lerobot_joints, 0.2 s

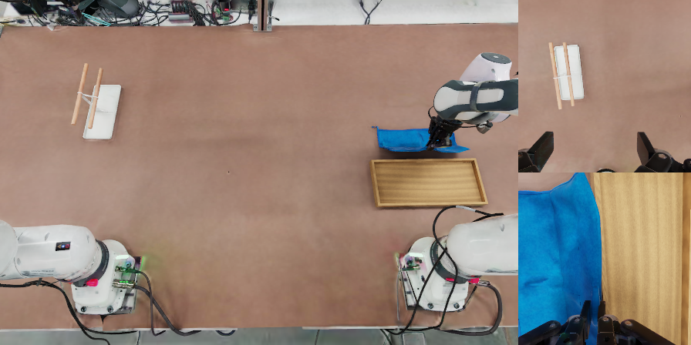R joints -4 2 -3 -147 0 135 86, 371 -566 77, -27 3 -96, -96 3 27, 9. L joints 3 -4 -8 -90 0 86 2, 522 489 495, -2 1 -100, -10 -99 0, 84. Camera -65 31 1049, 33 0 -94, -1 -100 0
{"right_j1.pos": -3.5, "right_j2.pos": 2.4, "right_j3.pos": -3.2, "right_j4.pos": -147.2, "right_j5.pos": 0.3, "right_j6.pos": 134.8, "right_j7.pos": 86.0, "right_grip.pos": 10, "left_j1.pos": 3.5, "left_j2.pos": -4.0, "left_j3.pos": -8.1, "left_j4.pos": -90.1, "left_j5.pos": -0.5, "left_j6.pos": 85.7, "left_j7.pos": 2.0, "left_grip.pos": 100}

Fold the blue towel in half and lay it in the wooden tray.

{"right_j1.pos": -3.2, "right_j2.pos": -4.9, "right_j3.pos": -3.3, "right_j4.pos": -151.4, "right_j5.pos": -2.9, "right_j6.pos": 125.7, "right_j7.pos": 86.5, "right_grip.pos": 0, "left_j1.pos": 3.5, "left_j2.pos": -4.0, "left_j3.pos": -8.1, "left_j4.pos": -90.1, "left_j5.pos": -0.5, "left_j6.pos": 85.7, "left_j7.pos": 2.0, "left_grip.pos": 100}
